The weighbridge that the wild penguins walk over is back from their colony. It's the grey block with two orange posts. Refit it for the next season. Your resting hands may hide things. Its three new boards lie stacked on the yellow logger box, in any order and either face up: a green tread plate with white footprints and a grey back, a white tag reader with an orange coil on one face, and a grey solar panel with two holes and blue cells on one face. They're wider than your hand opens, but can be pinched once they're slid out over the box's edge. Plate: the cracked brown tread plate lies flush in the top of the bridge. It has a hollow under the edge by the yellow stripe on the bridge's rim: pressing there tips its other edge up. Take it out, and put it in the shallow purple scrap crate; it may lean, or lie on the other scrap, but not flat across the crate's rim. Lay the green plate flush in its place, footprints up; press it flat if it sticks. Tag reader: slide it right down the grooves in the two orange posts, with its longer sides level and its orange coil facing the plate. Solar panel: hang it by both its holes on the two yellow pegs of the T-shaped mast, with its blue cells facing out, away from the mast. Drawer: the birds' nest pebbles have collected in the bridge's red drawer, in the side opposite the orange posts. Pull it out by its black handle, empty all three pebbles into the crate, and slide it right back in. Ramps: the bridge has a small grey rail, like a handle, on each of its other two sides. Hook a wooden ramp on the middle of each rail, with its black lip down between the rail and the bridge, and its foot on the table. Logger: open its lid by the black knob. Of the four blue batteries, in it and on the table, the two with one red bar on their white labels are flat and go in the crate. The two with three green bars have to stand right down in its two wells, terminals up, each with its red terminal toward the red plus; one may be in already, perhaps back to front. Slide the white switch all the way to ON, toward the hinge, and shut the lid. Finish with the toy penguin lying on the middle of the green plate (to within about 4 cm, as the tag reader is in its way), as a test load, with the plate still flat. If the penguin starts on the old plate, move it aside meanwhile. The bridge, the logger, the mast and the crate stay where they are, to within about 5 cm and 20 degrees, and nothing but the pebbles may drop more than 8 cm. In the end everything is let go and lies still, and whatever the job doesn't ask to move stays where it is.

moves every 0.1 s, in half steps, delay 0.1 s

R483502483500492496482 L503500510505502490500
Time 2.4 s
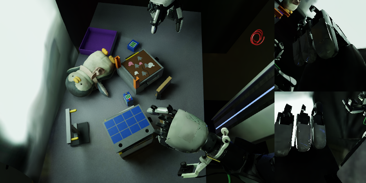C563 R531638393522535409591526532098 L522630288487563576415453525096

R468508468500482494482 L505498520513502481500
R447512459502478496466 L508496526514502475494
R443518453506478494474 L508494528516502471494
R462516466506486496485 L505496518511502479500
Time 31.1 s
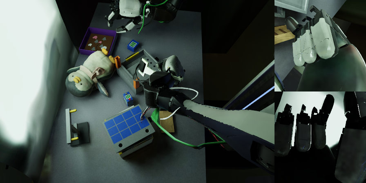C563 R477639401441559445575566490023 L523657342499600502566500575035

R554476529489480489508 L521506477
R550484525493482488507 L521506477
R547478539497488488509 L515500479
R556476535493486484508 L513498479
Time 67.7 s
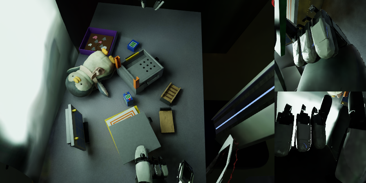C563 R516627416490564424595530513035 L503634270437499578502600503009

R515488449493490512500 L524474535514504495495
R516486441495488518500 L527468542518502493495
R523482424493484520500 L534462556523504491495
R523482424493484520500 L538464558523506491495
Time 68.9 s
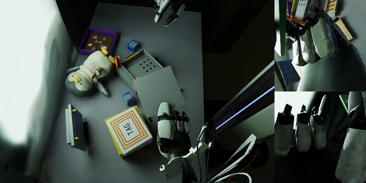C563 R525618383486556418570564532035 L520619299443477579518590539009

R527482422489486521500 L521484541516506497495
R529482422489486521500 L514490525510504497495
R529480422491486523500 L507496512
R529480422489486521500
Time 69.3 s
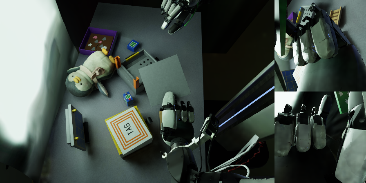C563 R530615369484550415555576535035 L523616305445471579521586546009

R527480422489486521500
R527480420491488523500
R529480420491488523500
R529482420489490521500
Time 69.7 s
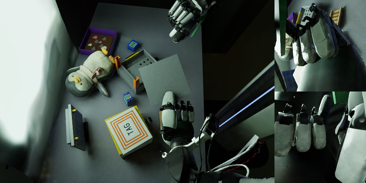C563 R534611356482545412539585536035 L523616305446471579521586546009

R527482420491492523500
R527482418491490523500
R525482416495494522500
R517486417499500524500
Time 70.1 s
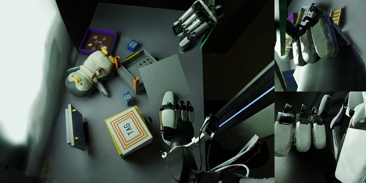C563 R538607342478538410522592534035 L523616305446471579521586546009

R517488421497500522500
R513494449497498510500
R507498457500502508500
R498498460505510512500
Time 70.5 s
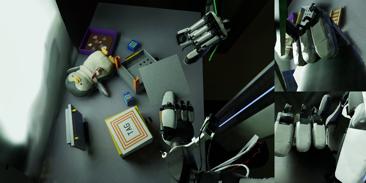C563 R540605330471535411510594534035 L523616305446471579521586546009

R497498456503508510500
R502500460502504508500
R500498470502504506500
R499500478502506504500
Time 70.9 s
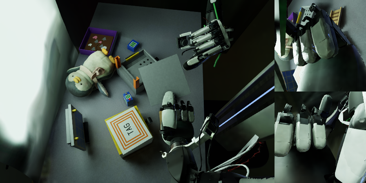C563 R539605324463536414505593537035 L523616305446471579521586546009

R499500480502506504500
R499502480504504504500
R497500480504504504500
R497500482504506506500
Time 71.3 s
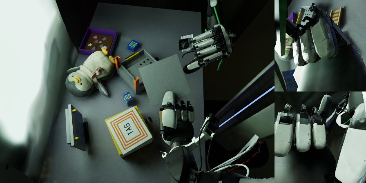C563 R538605321458537417503592539035 L523616305446471579521586546009

R497500484502504504500
R499502488
R500500494
hold
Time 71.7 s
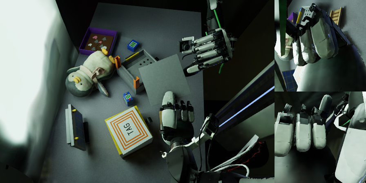C563 R538605319455537419502591541035 L523616305446471579521586546009

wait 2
R486502495500500500495
R476506493498500500495
R472508494
R484506495
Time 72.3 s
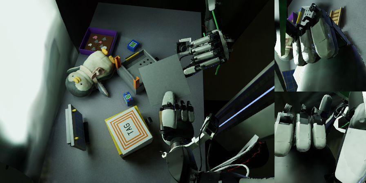C563 R535606318455537419502591540035 L523616305446471579521586546009

R488504497500500500493
R488504495500498500493
R484504497500500500495
R484504497
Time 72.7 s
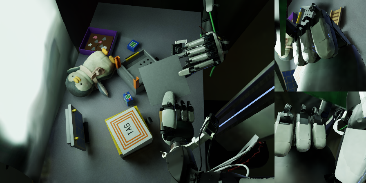C563 R532607317455537418502592540030 L523616305446471579521586546009

R488504497
R492504497
R494504496
R496502496500500500473
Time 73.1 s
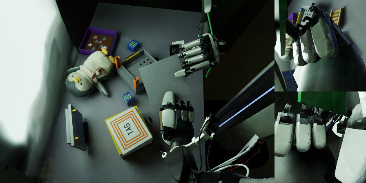C563 R530608317455537419502591540030 L523616305446471579521586546009

R498500498500500500473
R500498500500500500485
hold
hold
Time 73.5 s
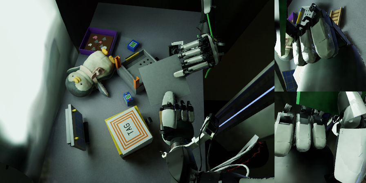C563 R530608317455537419502591541009 L523616305446471579521586546009

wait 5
L500500500500500500526
L500500500500500500526
L500500500500500500518
L500500500500500500512
L500500500500500500508
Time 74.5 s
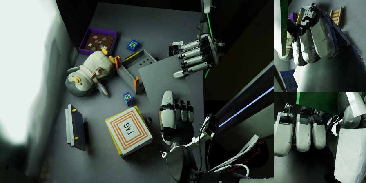C563 R529608316455538419503591541008 L523616305446471579521586546021

L500500500500500500506
L500500500500500500505
L500500500500500500505
L500500500500500500505
L507508482
L512514465
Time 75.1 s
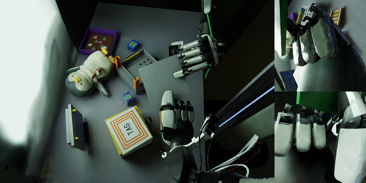C563 R529608317455538419503591541008 L523616305446470579521586547024

R502504502493498490496 L515522455
R502508506489496481496 L513522455
R503512512486498473496 L504516466490498505500
R503514514484498469496 L495510478483498513500
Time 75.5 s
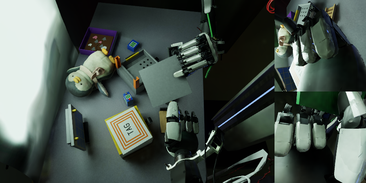C563 R530608317460536416510593535008 L527619297446471579521586546025

R503514516482500465496 L489504481475498522505
R501512518482500465496 L487502479470498526505
R501512516480500467496 L487502479470500530506
R499512518480502467496 L487500481470500532505
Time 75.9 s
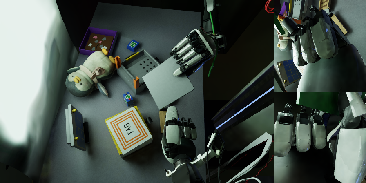C563 R531610319470533410531592523008 L525621294450477583508595531025

R499514518480502467496 L487500483472500532506
R501512518480502467496 L489500485472502532505
R499512518480502467496 L487500485472502532506
R499510518480502467496 L487500487474502534505
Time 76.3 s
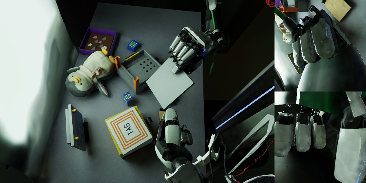C563 R531612321477524406552585510008 L522622291455483588487598513026

R497510520480504467496 L487500487474502534506
R497510520480506467496 L487500487474502532505
R497512520480506467496 L487500489474504534506
R497510520478506467496 L487500489474506534505
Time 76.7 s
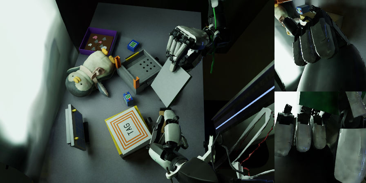C563 R531614325480514403570571496008 L520622289460489591465594497028

R495510520478506469496 L489502489474506532506
R495510520480508469496 L489502487474506532505
R495512522480508469496 L487500487474506532506
R495510522478508469496 L487500489474506534505
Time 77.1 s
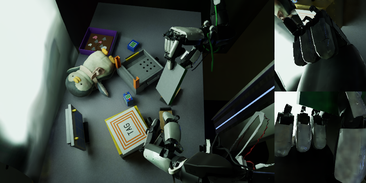C563 R530616328479503402584552483008 L517623288466497594446582483029

R491508523478510471496 L489502489472510534506
R491508521478510471496 L489500489474508532505
R491508521476512471496 L489500487474510530506
R491508523476512471496 L489500487474510530505
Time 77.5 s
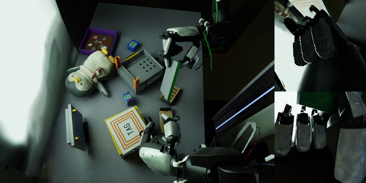C563 R529618332472492404591530471008 L515624286472507596428564474030

R491510523478512471496 L491500485474510530506
R492510525478512471496 L491500487474510530505
R491510523476514471496 L491500485472514530506
R491512523478514471496 L491500485474514528505
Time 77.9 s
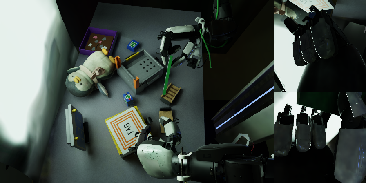C563 R528619336461482409592505460008 L513624283477519595414542471032

R491512523478514471496 L493500484474516528506
R492512525476516473496 L493500484474516528505
R492512525476516473496 L493498484474518528506
R492514525478516473496 L491498487474518528505
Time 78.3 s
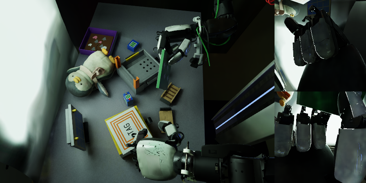C563 R526622341448476418585480452008 L511624281482532593405520475033

R492514527476518473496 L493500484474520526505
R492514527476518475496 L493498486476520526505
R492516525478518475496 L493500486476522526505
R492516525478518475496 L491498485476522526505
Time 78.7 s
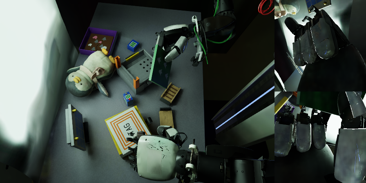C563 R524624346434473430573458447008 L509624278487545588401499486034

R492516527476520475496 L491500485476524526500
R492516527476522475496 L489500485476524526500
R492518527478522475496 L491500485477524523500
R494518526478522475496 L491498485477522523500
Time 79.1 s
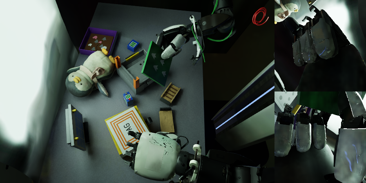C563 R522627351420475445557438446008 L508623275492558581402480504034

R492518529478522475496 L491500485479520521500
R492520529479524477496 L493500488485518517500
R492520529479526477496 L498502494491510509500
R492522529479526477496
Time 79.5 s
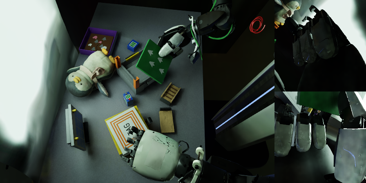C563 R522631356409482462536422449008 L506623272493566575407469519035

R492522529479526477496
R492522529481526477496
R492524529481526477496
R494524528481526477496
